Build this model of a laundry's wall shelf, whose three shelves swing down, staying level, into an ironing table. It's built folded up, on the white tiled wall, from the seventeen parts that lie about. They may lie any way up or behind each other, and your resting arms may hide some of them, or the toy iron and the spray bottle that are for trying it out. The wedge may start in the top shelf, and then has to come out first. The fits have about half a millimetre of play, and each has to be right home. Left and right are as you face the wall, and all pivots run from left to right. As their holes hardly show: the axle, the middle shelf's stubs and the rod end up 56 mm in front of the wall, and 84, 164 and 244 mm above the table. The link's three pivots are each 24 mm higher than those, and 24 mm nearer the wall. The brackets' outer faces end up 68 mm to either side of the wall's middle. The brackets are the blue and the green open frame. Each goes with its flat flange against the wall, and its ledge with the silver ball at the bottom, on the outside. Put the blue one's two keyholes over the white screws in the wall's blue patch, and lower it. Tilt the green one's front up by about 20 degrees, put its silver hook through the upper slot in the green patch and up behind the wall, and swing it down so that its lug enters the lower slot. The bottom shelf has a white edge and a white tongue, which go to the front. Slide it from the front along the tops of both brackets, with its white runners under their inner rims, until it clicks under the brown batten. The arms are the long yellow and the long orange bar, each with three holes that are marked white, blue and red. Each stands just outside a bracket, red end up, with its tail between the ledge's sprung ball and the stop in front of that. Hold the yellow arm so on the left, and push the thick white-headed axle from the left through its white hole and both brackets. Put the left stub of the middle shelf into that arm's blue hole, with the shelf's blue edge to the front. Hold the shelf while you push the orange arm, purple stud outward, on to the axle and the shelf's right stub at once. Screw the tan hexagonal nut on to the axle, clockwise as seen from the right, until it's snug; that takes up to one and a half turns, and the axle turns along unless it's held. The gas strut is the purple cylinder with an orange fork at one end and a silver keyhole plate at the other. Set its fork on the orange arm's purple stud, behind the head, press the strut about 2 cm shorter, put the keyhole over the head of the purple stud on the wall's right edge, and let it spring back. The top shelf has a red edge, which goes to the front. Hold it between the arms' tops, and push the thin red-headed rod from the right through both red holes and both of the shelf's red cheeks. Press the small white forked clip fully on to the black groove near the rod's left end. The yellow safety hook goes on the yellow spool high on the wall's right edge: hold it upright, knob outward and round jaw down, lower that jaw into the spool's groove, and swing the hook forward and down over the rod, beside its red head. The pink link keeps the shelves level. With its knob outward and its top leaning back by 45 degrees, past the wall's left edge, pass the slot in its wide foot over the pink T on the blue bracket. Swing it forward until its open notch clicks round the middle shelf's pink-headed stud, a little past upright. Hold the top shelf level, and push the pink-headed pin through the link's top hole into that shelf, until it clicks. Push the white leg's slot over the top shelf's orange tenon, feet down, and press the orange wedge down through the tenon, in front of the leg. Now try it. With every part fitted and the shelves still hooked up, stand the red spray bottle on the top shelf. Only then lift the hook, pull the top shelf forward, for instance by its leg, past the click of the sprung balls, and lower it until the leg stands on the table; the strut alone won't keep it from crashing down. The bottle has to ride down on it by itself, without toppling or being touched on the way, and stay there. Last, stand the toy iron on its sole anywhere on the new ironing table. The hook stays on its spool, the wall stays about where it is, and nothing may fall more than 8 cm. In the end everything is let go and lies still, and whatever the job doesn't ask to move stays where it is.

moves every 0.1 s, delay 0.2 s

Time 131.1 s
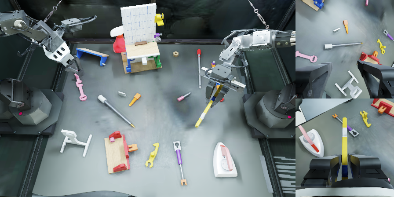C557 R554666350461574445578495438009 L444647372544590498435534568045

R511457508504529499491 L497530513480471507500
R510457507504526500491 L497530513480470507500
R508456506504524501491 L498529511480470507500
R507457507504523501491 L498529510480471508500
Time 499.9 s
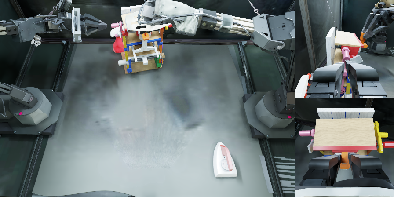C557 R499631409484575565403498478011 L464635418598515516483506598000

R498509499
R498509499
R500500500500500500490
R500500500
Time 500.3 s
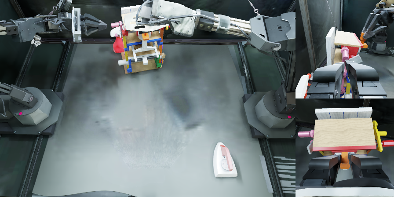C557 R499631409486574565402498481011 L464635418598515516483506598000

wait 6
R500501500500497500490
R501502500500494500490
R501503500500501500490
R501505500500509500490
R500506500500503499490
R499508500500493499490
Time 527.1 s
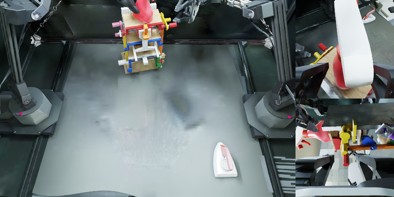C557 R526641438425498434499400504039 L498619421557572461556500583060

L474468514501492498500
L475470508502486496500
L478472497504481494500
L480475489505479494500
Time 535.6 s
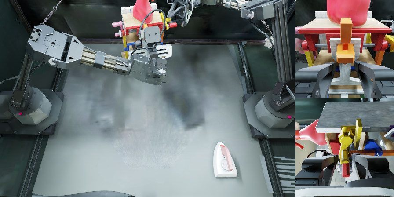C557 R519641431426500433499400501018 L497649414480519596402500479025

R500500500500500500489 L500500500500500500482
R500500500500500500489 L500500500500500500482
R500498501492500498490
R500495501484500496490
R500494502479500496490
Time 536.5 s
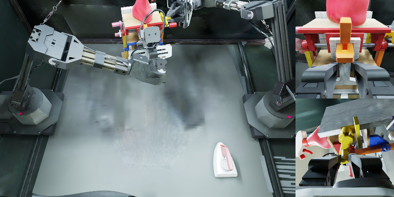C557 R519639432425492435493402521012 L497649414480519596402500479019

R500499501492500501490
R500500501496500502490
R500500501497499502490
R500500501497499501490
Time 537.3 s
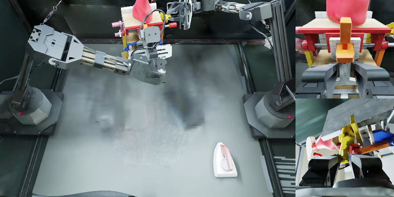C557 R519637432424480438490409541012 L497649414480519596402500479019

hold
hold
R500502500501500500490
R500503499502500501490
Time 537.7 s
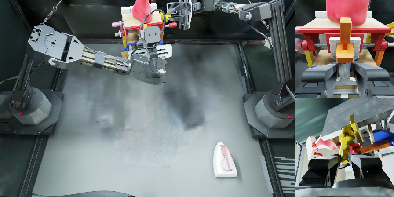C557 R519637432425480437490409541012 L497649414480519596402500479019

R500503499
R500503499
R499503500 L500500498
R499503500 L501500496
R500503499 L501501494
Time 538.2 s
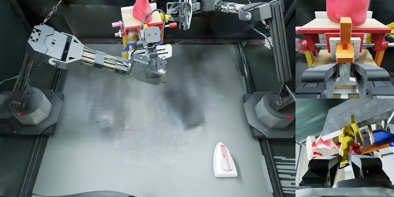C557 R519637432425479437491409540012 L497649414480519596402500479019

R499503499 L501501493
R500503500 L503501490499500500490
R500502500 L503501489
R500502500 L504501486
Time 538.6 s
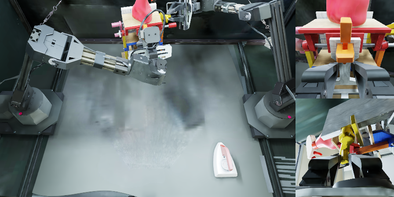C557 R519637432425480437492408539012 L497649414479519596402500479019

R499502500 L505501486
R500502500 L506502484499501500490
R500502500 L507503483
R500502500 L508504481498501499490
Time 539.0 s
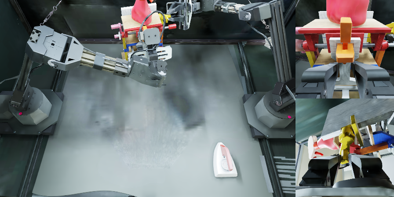C557 R519637432425480437492408539012 L497649411479520596402500478019

L508505481
L507506481
L507506482
R500502499505500500490 L507507480499501500490
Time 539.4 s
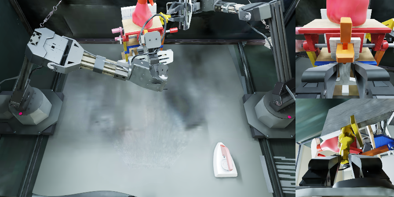C557 R519637432425480437492408539012 L498649406479522595402501478019

R501503499510501502490 L507509479
R500504498515500503490 L507511477498501500490
R500505498518500503490 L508512476
R501506498519500502490 L507513477
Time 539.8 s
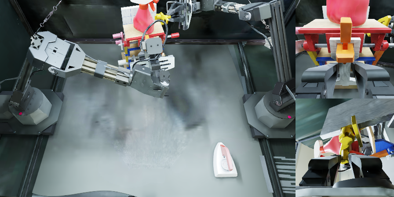C557 R519638432425482436494406533012 L499651401479523595402501479019

R500506498520500502490 L507514478
R500506499520501503490 L507515479
R500505499520501503490 L506515481
R500505499519500502490 L506517481
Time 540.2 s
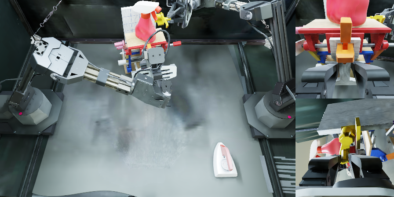C557 R519640431426494433499401511012 L501654393480524595402500479019

R500505500518500502490 L506518482
R500505500515500502490 L506518483
R500503500513500502490 L505518484
R500503500510500501490 L505519485
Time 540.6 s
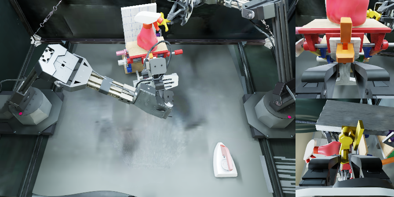C557 R519642431425505434504401489012 L502659387480524595402500479019

R500502500508500500490 L504520485
R500501500505501499490 L504521487
R500500500503500499490 L504522488
L504522489
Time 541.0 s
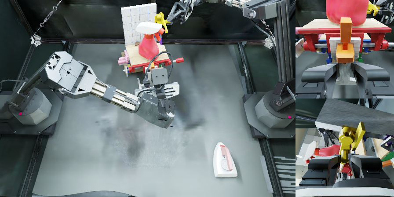C557 R519643431425510435506403478012 L503665382480524595402500480019

L503522489
L503522491
L503522492
L503523492
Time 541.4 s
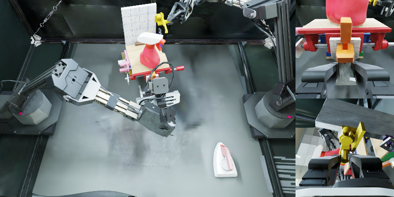C557 R519643431425512435505403477012 L504672378481524595402500480019

L502522494
L502516496
L501514497
L501513497
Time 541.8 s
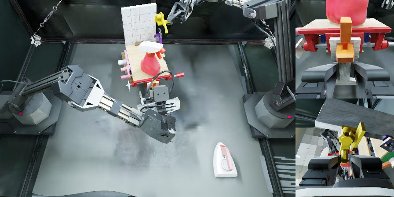C557 R519643431425512435505403476012 L504679376480524595402500480019

L501512498
L502512498
L502511498
L501510499
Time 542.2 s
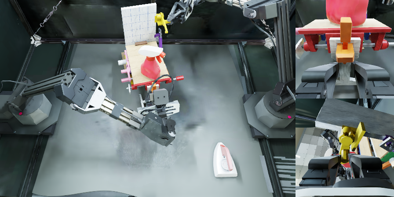C557 R519643431425512435505403476012 L505682375480524595402500480019

L501510499
L501509499
L501507499
L501505499
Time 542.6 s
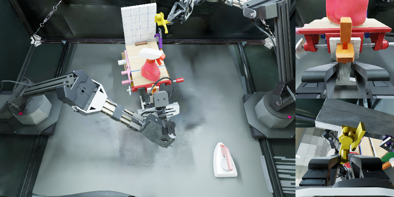C557 R519643431425512435505403476012 L505685375480524595402500480019

L501503499
L501502500
L501502500
hold
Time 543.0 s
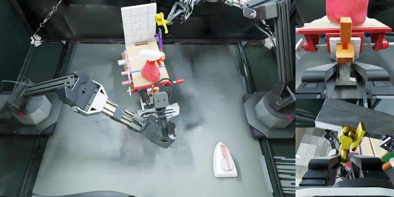C557 R519643431425512435505403476012 L505686375480524595402500480019

hold
hold
hold
hold
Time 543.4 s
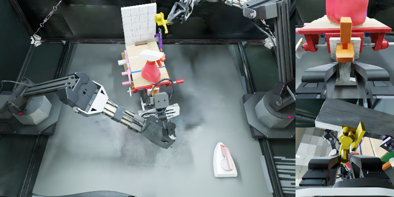C557 R519643431425512435505403476012 L505686375480524595402500480019

L500502500
L500504500
L500504500
L500503500
L500504500
L500504500
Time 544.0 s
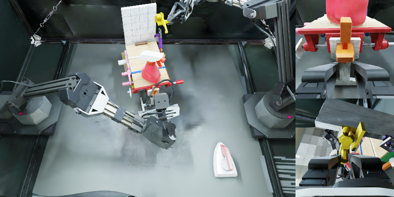C557 R519643431425512435505403476012 L505687375480524595402500479019

L500504500
L500506500
L500506500
L500500500
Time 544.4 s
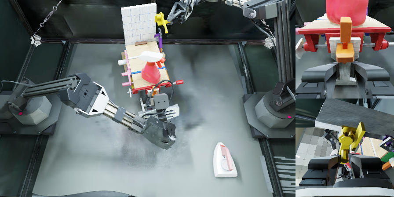C557 R519643431425512435505403476012 L505688375480524595402500479019

hold
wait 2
R500499499500500499517 L500501500500500500517
R500498499500500499517 L500501500500500500517
R500497499500500500513 L500500500500500500514
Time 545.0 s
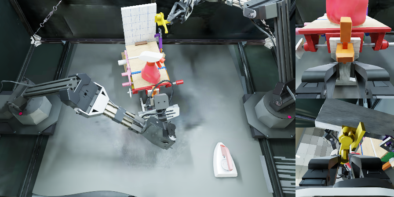C557 R519643431425512435505403476013 L505688375480524595402501479019

R501495500
R501494501
R501494501
R501495501
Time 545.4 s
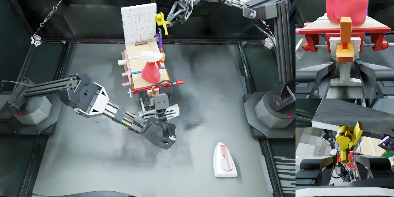C557 R518644431426514435503403476028 L505688375480524595402501479034

R501496501
R501497500
R501497500
R501498501
R501498501
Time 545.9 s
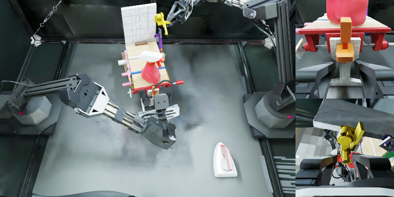C557 R518643431426513434504403476028 L505688375480524595402501479034

R501498501
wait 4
R507498507501501500509 L502498491
R514497513501501500509 L504496483
R523496519502502498505 L506493470
R530498523503504496500 L508492458
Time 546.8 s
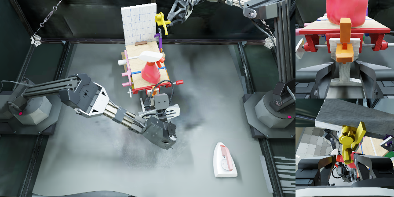C557 R519642431426513434505403476034 L505687374479524595402501479034

R532502506506509491500 L504486454497510503500
R531504486509513486500 L498481457494519505500
R529509461511516483500 L488472467490527506500
R528515445511516482500 L479464477489530507500
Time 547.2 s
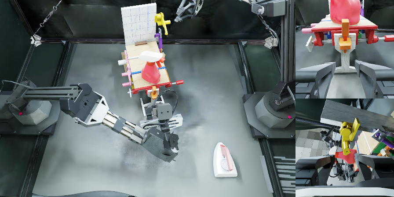C557 R529641436422521441496404471036 L507685362484524596401497484034

R527520437511515483500 L469461487488531508500
R525523433510514483500 L463460493488532509500
R522525430509513483500 L458460496488533509500
R522526430508513483500 L456460498488533509500
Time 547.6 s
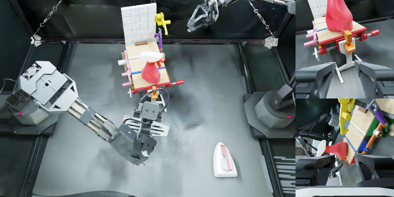C557 R539643418418544463470413461036 L499674355515537592403488521034

R521528431507513483500 L454461500489533509500
R521528431507513484500 L452462501489533509500
R518527439506511485500 L451463502489532508500
R515526448506509487500 L450465502489532508500
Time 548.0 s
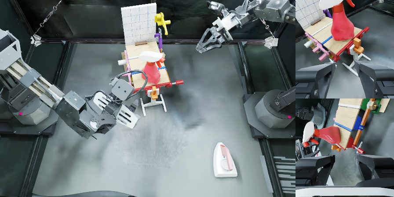C557 R546647393423562484448425460036 L485658356544553573421483560034

R513525459505506488500 L453469503490530508500
R511523466505504489500 L457472503490527508500
R509522473505504489500 L461476503491523508500
R508521475505503490500 L464478503491521508500
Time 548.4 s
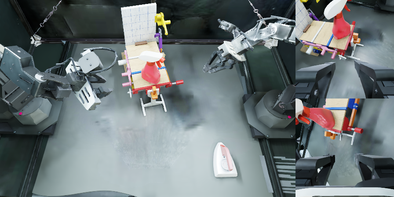C557 R551651374430572497434434463036 L468643357561566544453486587034

R507521477505503490500 L467481501492519508500
R506520479505503490500 L470480501492518507500
R506520478506502490500 L475480498492516506500
R506520478507501490500 L480481498492514505500
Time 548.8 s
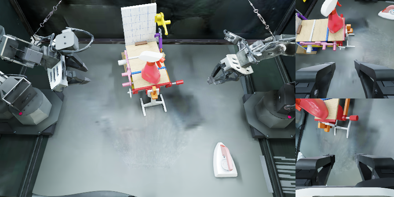C557 R554653364436577504427440467036 L454634360563575520480491598034

R506521476508501489500 L485485496493511505500
R507522474509502488500 L489487496494509504500
R508522468510504487500 L496493495496506503500
R508520463511505487500 L502498496498502502500
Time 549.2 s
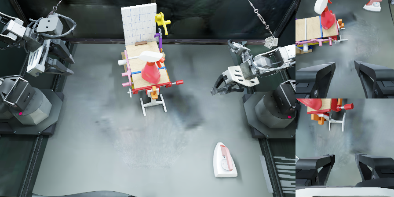C557 R557657355443581509420447471036 L445627360561579503498497600034

R510522452513506486500 L505501496
R511525444515508484500 L506502496
R513528438517510482500 L506501496
R514530438517511482500 L506501496
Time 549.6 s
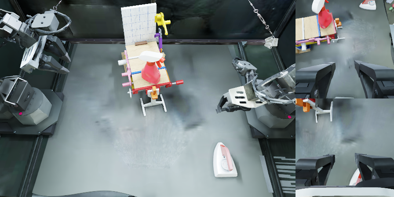C557 R561662340457588520411461477036 L443625360561579500501499600034

R513531446516512483500 L505502497
R512532454516512483500 L504501497
R508533470515511485500 L502500498
R506534483513510486500
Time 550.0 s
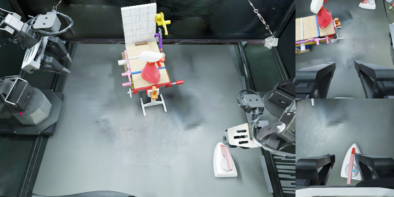C557 R566668321477591535403481486036 L444625360560580500501499600034

R503531497510506491500
R500528507507503495500
R498520508505501498500
R498515509505501499500
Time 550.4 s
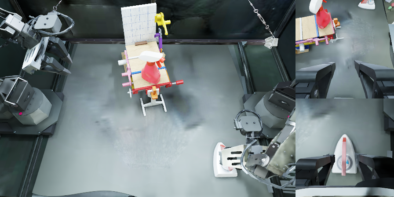C557 R569677312497589546400499497036 L444625359560580499501500600034

R500512508506500499500
R501511508506500499500
R500511508506500499500
R500511508506500499500
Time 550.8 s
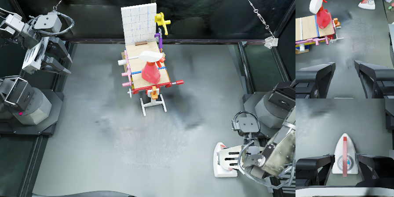C557 R568679312498589545400499498036 L444625359560580500501500600034

R500507506504500499500
R500504504
R500502503
R500501502
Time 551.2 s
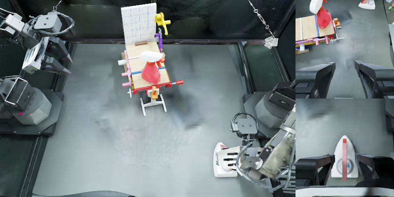C557 R568681314499587549400500498036 L444625359560580500501500600034

hold
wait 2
R499508505
R499514508
R499514508
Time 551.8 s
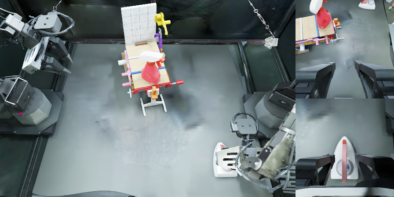C557 R568682314499587550400500498036 L444625359560580500501500600034

R499513506
R499512506
R499510505
R500508504
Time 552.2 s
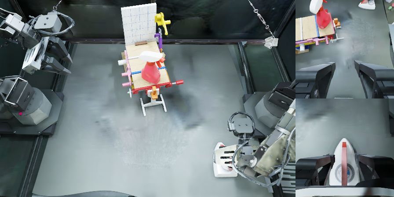C557 R568687317499587550400500498036 L444625359560580500501500600034

R500508503
R499508504
R499508504
R499507503
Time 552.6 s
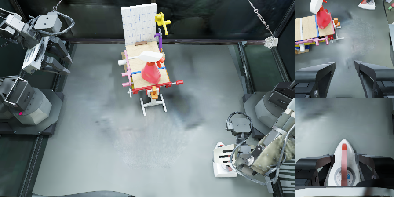C557 R568689319499587550400500498036 L444625359560580500501500600034

R500504501
hold
hold
hold
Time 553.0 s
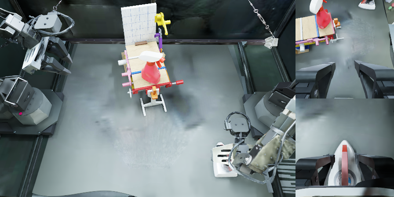C557 R568691320499587550400500498036 L444625359560580500501500600034

R500500500500499500464
R500500499500499500464
R500500500500500500478
R500500500500500500491
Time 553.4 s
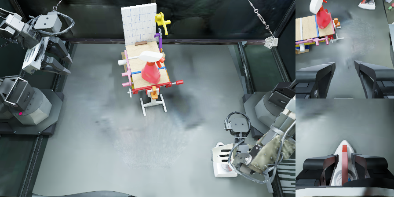C557 R568691320499587550400500498016 L444625359560580500501500600034

R500500500500500500491
R500500500500500500491
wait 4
R500491500
R500481500
R499466501
R496454500
